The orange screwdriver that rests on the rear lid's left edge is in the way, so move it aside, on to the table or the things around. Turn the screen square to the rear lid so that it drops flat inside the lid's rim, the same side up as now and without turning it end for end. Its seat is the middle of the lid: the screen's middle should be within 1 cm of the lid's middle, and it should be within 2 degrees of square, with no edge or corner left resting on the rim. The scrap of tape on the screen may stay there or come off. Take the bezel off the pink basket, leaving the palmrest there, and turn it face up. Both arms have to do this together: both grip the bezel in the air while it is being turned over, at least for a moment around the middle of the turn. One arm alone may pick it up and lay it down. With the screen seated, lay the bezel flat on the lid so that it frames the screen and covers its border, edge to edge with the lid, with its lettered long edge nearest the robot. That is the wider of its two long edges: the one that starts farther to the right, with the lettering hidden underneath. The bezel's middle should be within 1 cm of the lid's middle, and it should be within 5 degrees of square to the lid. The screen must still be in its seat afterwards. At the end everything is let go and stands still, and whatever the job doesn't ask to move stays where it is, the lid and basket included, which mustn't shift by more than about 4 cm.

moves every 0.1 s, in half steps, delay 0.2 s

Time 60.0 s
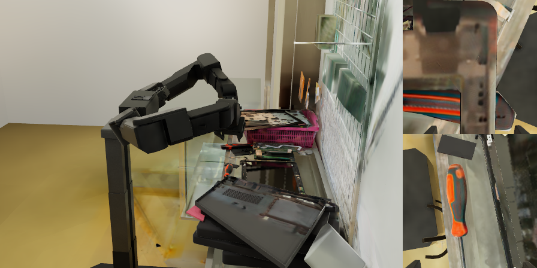C520 R528647637514585551596500473057e457610574 L533667718510594467404500471044e506604807

L497502488500502500472
L499502492500502500484
L498502496500502500484
L500502496500500500484
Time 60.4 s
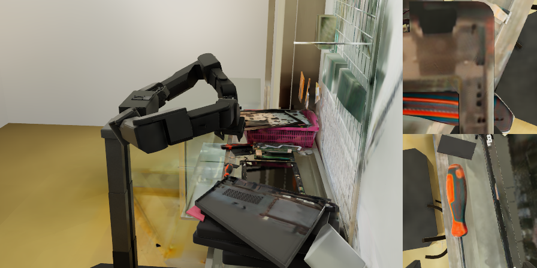C520 R528647637514585551596500472057e457610574 L533667717510594467404500472017e506604806

hold
hold
hold
hold
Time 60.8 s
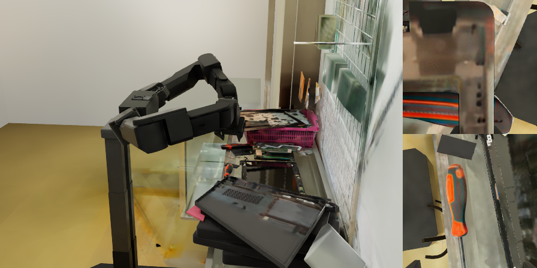C520 R528647637514585551596500472057e457610574 L533667717510594467404500472017e506604806

L494480499
R498500502 L490460499
R498498504504500502500 L485446495498504496490
R497494508508498501500 L489436493497506490490
R495490515516496500500 L487438491495512486490
R496490517520496500500 L487444491492516483490
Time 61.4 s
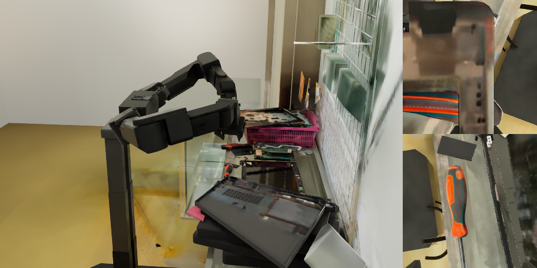C520 R528646638514583554596501474057e457611574 L530659716510594466403501475017e504602807

R494486519526494501500 L491456493490518479490e484504522
R492482523532494501500 L495464492487520475490e486514525
R494480521534494501500 L496472496484522477490
R492478519536494500500 L496484500486522477490
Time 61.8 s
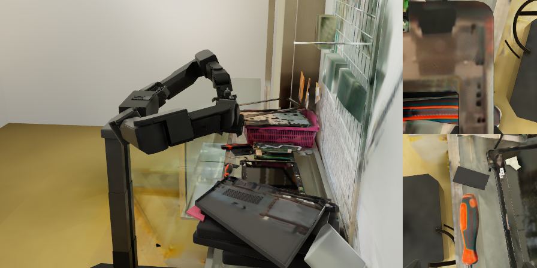C520 R527643643511573567598504479057e458612574 L528651712518590459402514488017e502601808

R496480517534496501500 L496484500488520477490
R492478517534494501500 L494480499488522477490
R492478519536494500500 L496480498486522477490
R494478519536494502500 L498482500486520477490
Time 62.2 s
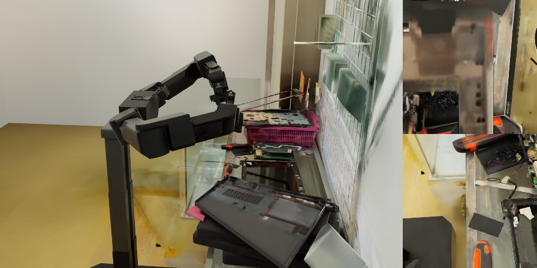C520 R525638649506555584599508488057e460615574 L527647710524582448405531505017e501603812

R494480517534494503500 L496482500488520479490
R494478519534494501500 L496480498488522479490
R492478521534494501500 L498480498486522477490
R492480523532494501500 L500480500486520477490
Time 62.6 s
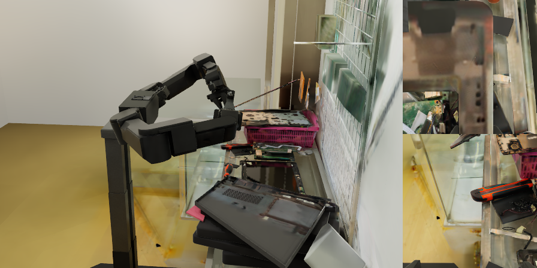C520 R524633654501531595599511496057e462619573 L526644708527572436414548518017e500606815

R489480527532490499500 L498482500486520477490
R487480529532488499500 L496480498486522477490e498532518
R489480531532488501500 L496482500488522479490e498534518
R487480531532490501500 L500480500486520479490
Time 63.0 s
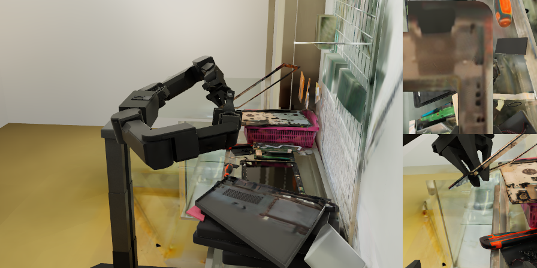C520 R523628659497507600599510503057e465624573 L525640705526561425429565528017e500610817

R485480532534490501500 L504476500486518477490
R481480532534488499500 L502478502488520477490
R483480532532486499500 L502478500488520477490
R483478534534486501500 L504476500486518479490
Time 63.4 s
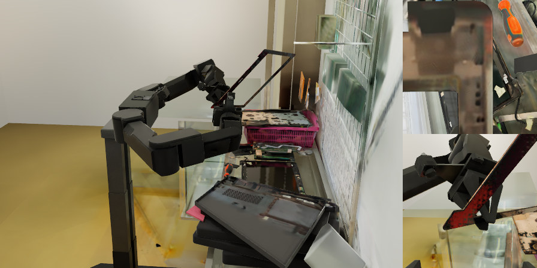C520 R522624664492483598599508510057e470630575 L523637703520550416448578534017e501615818

R483478532534488501500 L504478502486518479490
R481480530534488501500 L506478501486518479490
R481476530534488499500 L506478501486520479490
R481476530532488499500 L508478501488518479490
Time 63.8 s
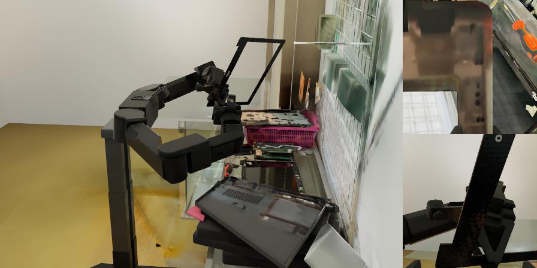C520 R521619670485460590598504518057e477638577 L521633700511539408469589534017e502619819

R484486520520490500500 L511486505493508489490
R485488514518492500500 L510486503493506491490e502520504
R489486511520496500500 L508486501491510489490e504520502
R485488516518492500500 L508488499491508491490
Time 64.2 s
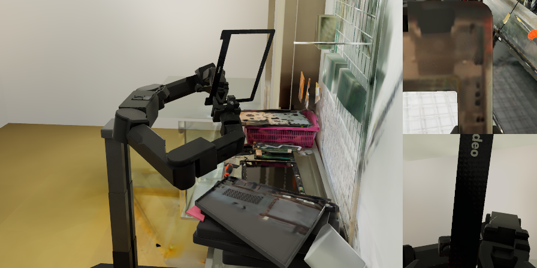C520 R519615674480444580597499524057e483645581 L521631700503532405486594531017e503623819

R485492512512492499500 L508490499495504492490
R489490507512496499500 L504488500495506494490
R491490507516496500500 L506488497495508492490
R489492509516494498500 L508488497493506493490
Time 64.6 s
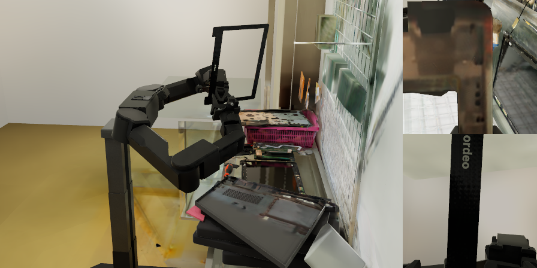C520 R519613676478438575597497526057e486649584 L520630700500529404492595529017e503626819

R489492509512494499500 L508490497493504495490
R490492505510496501500 L506492499497504494490
R492496501506498499500 L506494499
R490500501 L508492499
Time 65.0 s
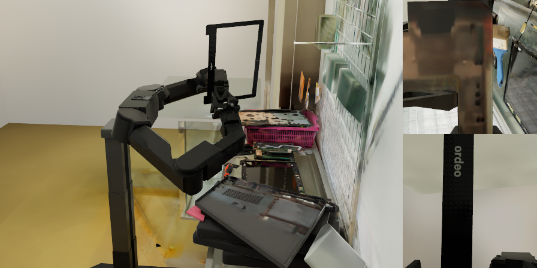C520 R518612678476432569596494528057e488652586 L520629699496526404499596526017e504627819

R494498499 L508494501
R494498497 L508494501
R494498497 L510494501
R494498499 L508494501
R494500499 L506494501
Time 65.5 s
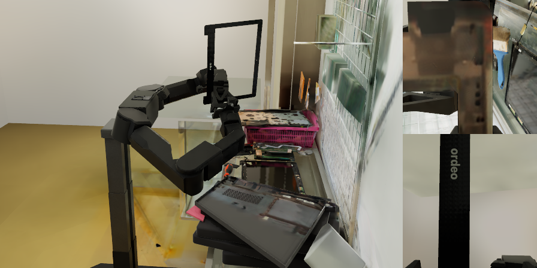C520 R518612679475431569596494528057e489653586 L520629699496526404499596526017e504627819

R496500498 L502496502
L502496500
hold
hold
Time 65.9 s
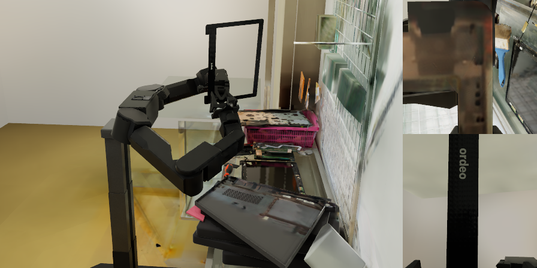C520 R517612678475431568596494529057e489653587 L521628699496526403499597526017e504627819

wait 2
R491484515
R483468532500500502500
R468452545
R459444554500494498500
R463448554
R469458551
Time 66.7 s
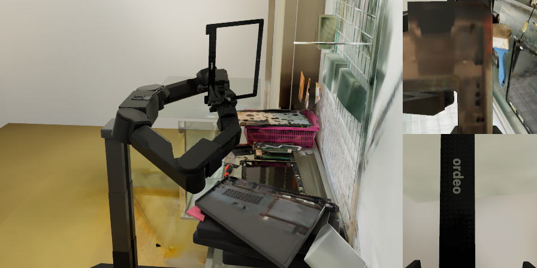C520 R515603685478429567596495527057e491650588 L521628699496526403499597526017e504627819

R478468540
R483478530
R492492517
R495500511e505502506
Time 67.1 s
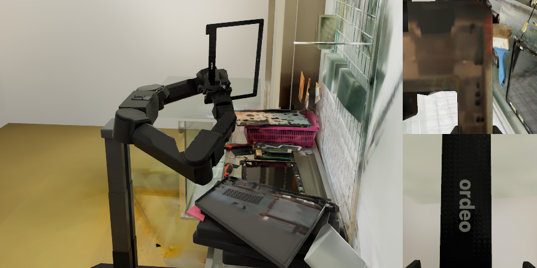C520 R511596692477429567596495528057e495646592 L521628699496526403499597526017e504627819

R499502506498500500460
R498498504500500502460
R500498502500500502460
R500500500500498500473
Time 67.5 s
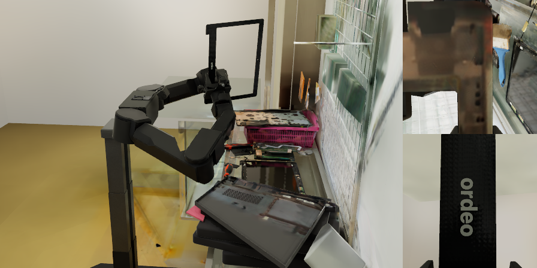C520 R510596694476430568596495528029e496646592 L521628699496526403499597526017e504627819

R500500502500498500473
R502500502500500502473
hold
hold
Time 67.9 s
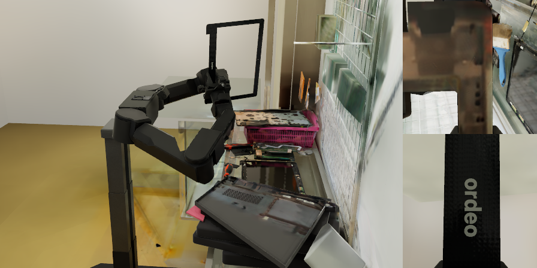C520 R510596694476430568596495528028e496646592 L521628699496526403499597526017e504627819

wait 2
R500500502494500497490 L503502494492500499490
R500500502485500495490 L507502485483500496490
R502504502473502491490 L507500471473500493490
R500506498465502487490 L508500461467500489490
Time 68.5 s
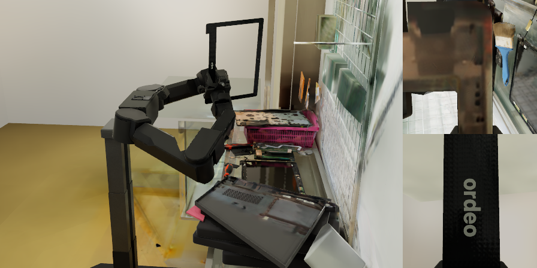C520 R510595694475433570595496529028e496643592 L522628698497520402501598520017e506630818

R502508498460502486490 L508500457465502489490
R506510497463504488490 L508500459465502491490
R508506497467506489490 L511496465469502493490
R510506495471504491490 L511496467473502495490
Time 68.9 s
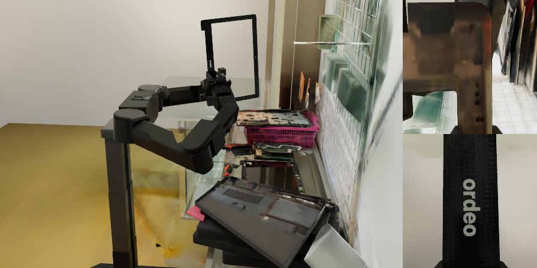C520 R509596695468458585594495532028e493632590 L524627689497492400511599492017e511641813

R510504495483504494490 L508498481486500497526
R512504495494506499490 L505502491496500502526
R509504493 L504504500500498502522
R507500493 L504504500
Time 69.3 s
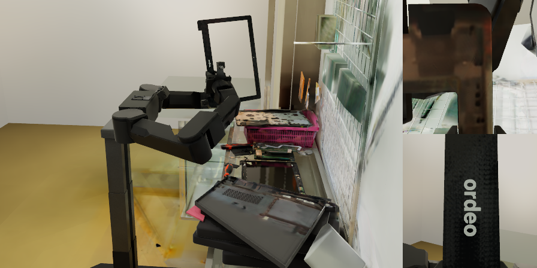C520 R509597695467467589594495533028e491627589 L525626686496483402514597482038e514647809

R507500491 L502504500
R505500491 L502504500
R505498491
R505504491498504496490 L502508524
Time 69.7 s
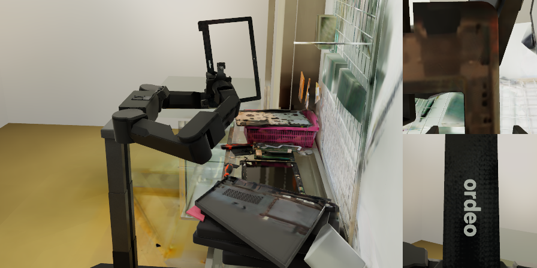C520 R509597695468468589594496533028e491626589 L525626686497483402514597482042e514647809

R507512489496502498490 L503510546
R514524481490504499490 L511512571
R523532472486508499490 L508510582502496500500
R522522476490508501490 L504508560
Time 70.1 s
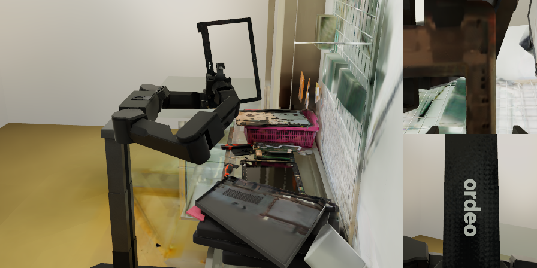C520 R509600693468473591595495532028e489626587 L526627692496483402513598482042e511648813

R525528469486508499490 L505504548504498502500e463504536
R526544461478508498490 L503502546506502503500e465498534
R532538461484510500490 L509498545506496501500
R532538459484510500490 L516496535510494501500
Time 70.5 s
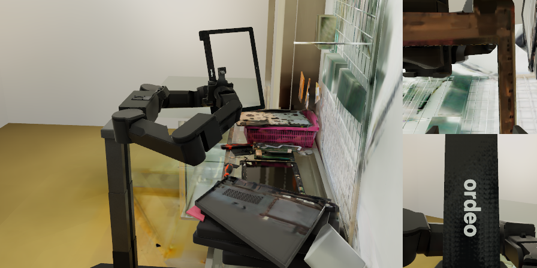C520 R512608688471485594596498529028e485626584 L526629702495485401511598485042e503648821

R530548461478510498490 L511490525512498503500
R532546457478512500490 L517482524512496501500
R531546453480510498490 L523482528512494503505
R532548455478510498490 L523484526515496505505
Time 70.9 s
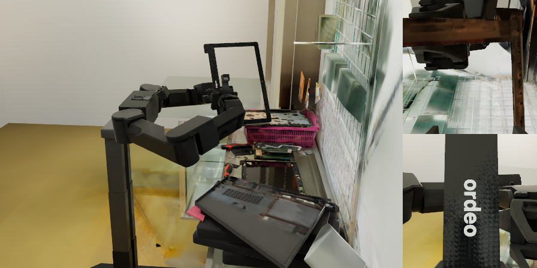C520 R517618680476501597597501524028e481625582 L527629706495494400507600493042e500645824

R534548458478512500490 L522482524514496503500
R532546455478510498490 L524480524512494503500
R531550453478510496490 L522486524515494505500
R534548454480512498490 L522488522515494505500
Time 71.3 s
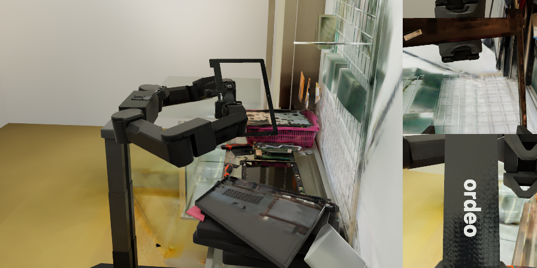C520 R521628672480518596598503520028e477624580 L530627709495504400503600504046e499639825

R531550453478510498490 L522486522512496503500
R531552453476510498490 L522486524513496505500
R532548457478512498490 L522486522513494505500
R529548453478510498490 L520484520515496505506
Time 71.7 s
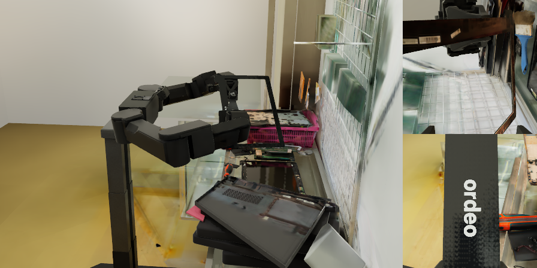C520 R526639663485534593599505514028e476623579 L532626712495514401499599514046e498634826

R529550451476510498490 L518486520515498507506
R532550455478512498490 L522482518513496505500
R528548455478510498490 L520486514513496505500
R527552451476510498490 L517484512513498505500
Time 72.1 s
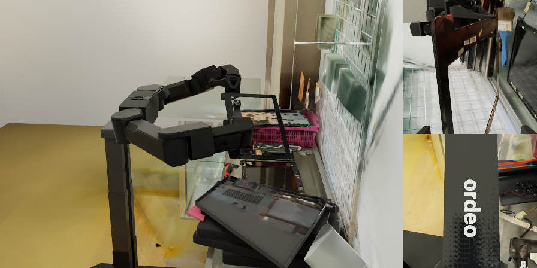C520 R531650655491550586600505508028e475623579 L535624716496525403494597525052e498629825

R527552453478510498490 L515484511513500505500
R527552453480510498490 L517484512513498505500
R527556451478510498490 L519486512515498505500
R526558455478510500490 L519486512514498503500
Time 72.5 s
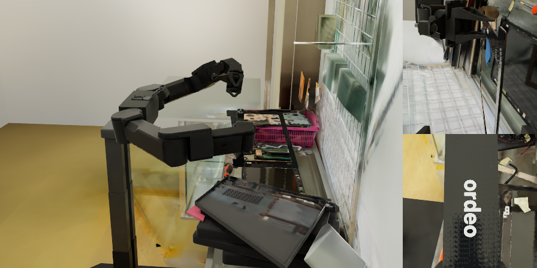C520 R536659646497565576600503502028e475623579 L537622718494533406490594534052e498624824

R526554455478510500490e506526497 L519484512515498505505
R524550459480508500490e508526499 L518486514515498505505
R523542468486508499490 L517484510512498503500
R516522482492504499490 L513490507506498501500
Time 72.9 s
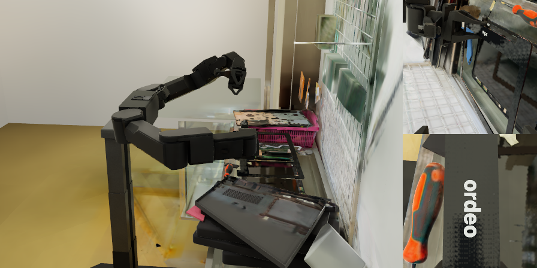C520 R540672636501578562600502495028e476626578 L540620721492544411486588545056e499619821

R515516488494502499490 L513490507508498503500e505488489
R515522486492504499490 L513494511511498505500
R515522488492504499490 L513482505506498501500
R511518493494502499490 L509482507508498499500
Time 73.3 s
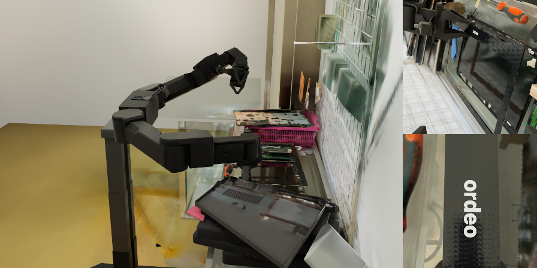C520 R542676632503582557600501492028e476627578 L541620722491549413482585550056e500616819

R512512497 L509488507506498499500
R510512497496500500490 L511492507508498501500
R510514497494500501490 L511492509510498503500
R510514501496500498490 L511486509510498503500
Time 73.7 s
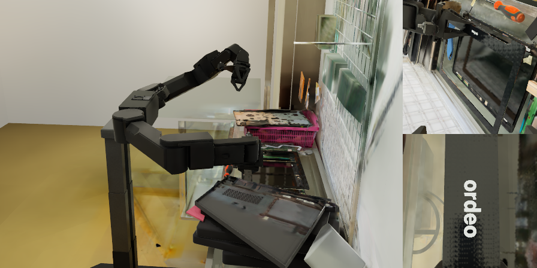C520 R544679629505584553600500490028e477629578 L543618724490554416481581555056e501612817

R509512505 L509490505506498501500
R505506508 L509492505504498502505
R507502507 L509496507506498501505
R507500507 L508494503
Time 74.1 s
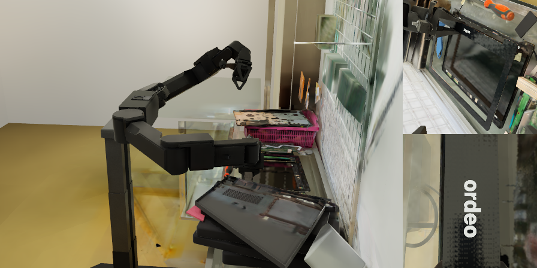C520 R544680628505585552600500490028e477629578 L544617725489557419479579558059e501610816

R505500508 L504494502
R505500508 L502496502
R503502508 L502496502
R503502506 L502496502
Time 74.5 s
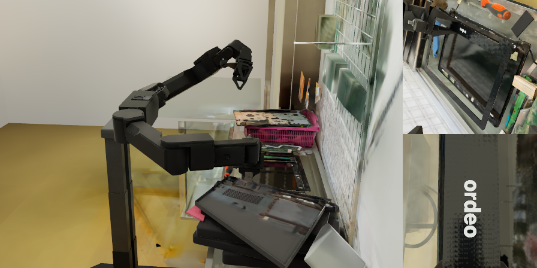C520 R545680629505585552600500490028e477629578 L544617725489558419479578559060e501609815

L502496502
hold
hold
hold
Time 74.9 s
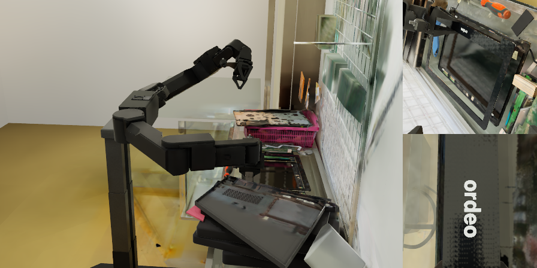C520 R545680629505585552600500491028e477630579 L544616725490558419479578559060e501608815

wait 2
R494510501504500500490
R486520501508500499490
R484518498
R485514493
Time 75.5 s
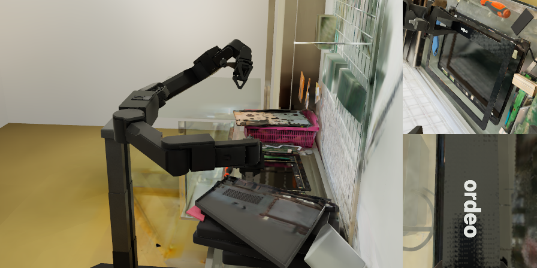C520 R545683631505584555600500491028e477631578 L544616725490559420479578559060e501608815

R491510491
R489514493
R489514493
R491510495
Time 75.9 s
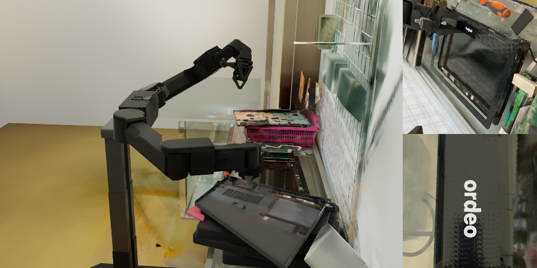C520 R544685631505583555600500491028e477634578 L544616725490559420479578559060e501608815

R494508499
R492506499
R492504501
R492502501
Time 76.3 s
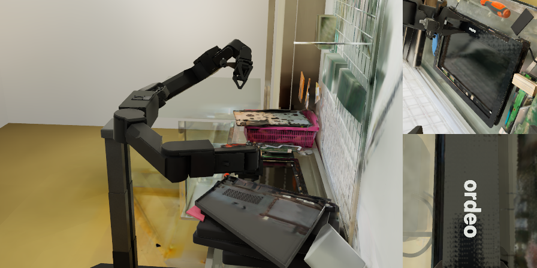C520 R544687631505583555600500490028e477635578 L544616725490559420479578559060e501608815

R492500499
R492500499
R494500497
R494498497
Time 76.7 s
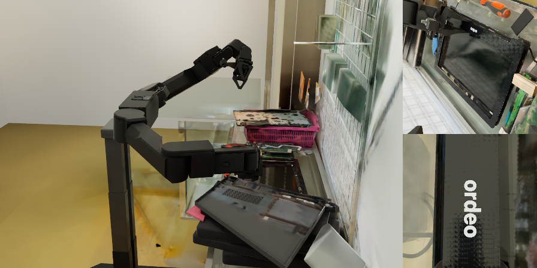C520 R544688632506583555600500491028e477636578 L544616725490559420479578559060e501608815

R494498497
R494500497
R495500494
R497500494
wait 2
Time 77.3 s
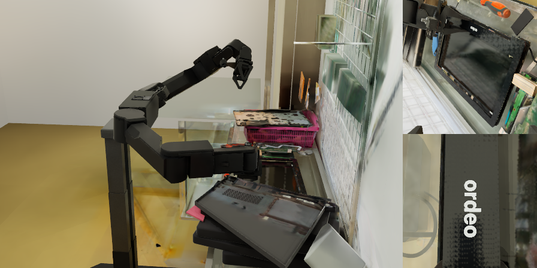C520 R543688631506583555600500490028e477636577 L544616725490559420479578559060e501608815

hold
R500500500502500500515
R500500500502502500515
R500500498500502500513
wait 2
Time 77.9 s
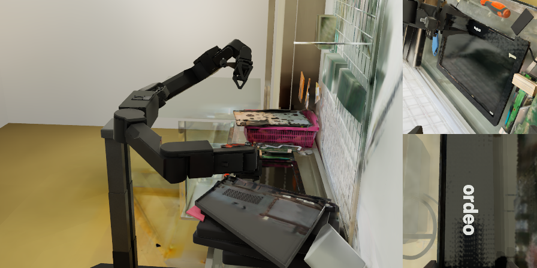C520 R543687631506583556599499490041e476636577 L544616725490559420479578559060e501608815

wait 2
R500486500
R500470500
R497448492498500500505
R493432487498500498505
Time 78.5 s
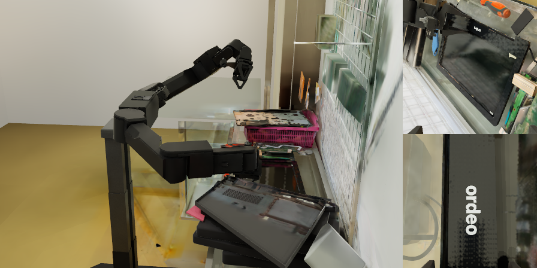C520 R543685631505583556599501490041e475634577 L544616725490559420479578559060e501608815

R487424475498500498510
R481420472498500500508
R485430469496502498509
R487436471498502498506
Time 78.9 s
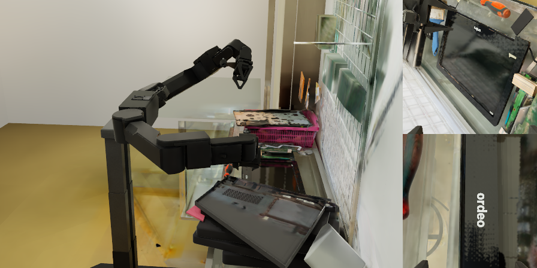C520 R540668628505582556600501491053e472625577 L544616725490559420479578559060e501608815

R488460479500502500506
R496474482
R497488488
R501494492
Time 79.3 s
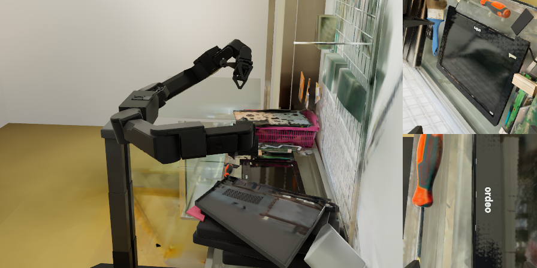C520 R537661626505582557600500491060e469619577 L544616725490559420479578559060e501608815

R501496494
R501498494
R501496494
R502496496
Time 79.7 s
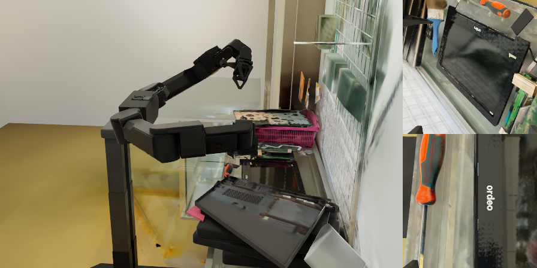C520 R537661625505583556600500491060e469618576 L544616725490559420479578559060e501608815

R502498498
hold
hold
hold
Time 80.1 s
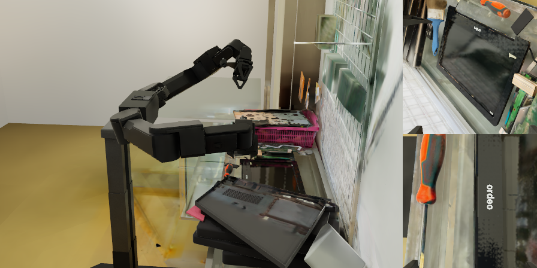C520 R537660625505583556600500491060e469618576 L544616725490559420479578559060e501608815

hold
hold
hold
hold
